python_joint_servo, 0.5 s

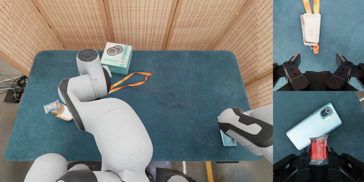R joints -17 -2 -18 -158 -1 157 36, 325 -477 84, 2 -1 -100, -90 44 -2, 31. L joints 86 -46 -96 -142 -49 129 43, 440 240 104, -6 18 -98, -86 -50 -4, 77. Camera 166 -19 859, 37 3 -93, 10 -99 1
right.servo_j([-0.304, -0.040, -0.310, -2.759, -0.009, 2.741, 0.634])
right.gripper.move(0.031)
left.servo_j([1.509, -0.796, -1.674, -2.478, -0.857, 2.258, 0.756])
left.gripper.move(0.077)

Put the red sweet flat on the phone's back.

right.servo_j([-0.355, 0.112, -0.326, -2.650, 0.087, 2.750, 0.470])
right.gripper.move(0.015)
left.servo_j([1.693, -0.804, -1.856, -2.259, -0.798, 2.199, 0.661])
